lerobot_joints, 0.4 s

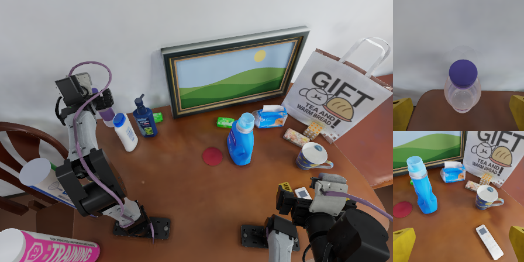R joints -18 22 78 -84 -7 -11, 74 -233 338, 87 -15 -47, -11 -99 12, 94. L joints 33 91 74 -20 9 7, 404 461 229, 75 30 -58, 37 -93 0, 94. Camera -93 29 840, 53 4 -85, 8 -100 1
{"right_j1.pos": -18.1, "right_j2.pos": 21.6, "right_j3.pos": 77.7, "right_j4.pos": -84.3, "right_j5.pos": -7.0, "right_j6.pos": -11.4, "right_grip.pos": 100, "left_j1.pos": 32.9, "left_j2.pos": 90.5, "left_j3.pos": 74.1, "left_j4.pos": -19.9, "left_j5.pos": 8.7, "left_j6.pos": 6.6, "left_grip.pos": 100}

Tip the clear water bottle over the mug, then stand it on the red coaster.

{"right_j1.pos": -18.1, "right_j2.pos": 21.6, "right_j3.pos": 77.7, "right_j4.pos": -84.3, "right_j5.pos": -7.0, "right_j6.pos": -11.4, "right_grip.pos": 100, "left_j1.pos": 32.0, "left_j2.pos": 98.2, "left_j3.pos": 72.1, "left_j4.pos": -10.7, "left_j5.pos": 8.2, "left_j6.pos": 5.8, "left_grip.pos": 100}
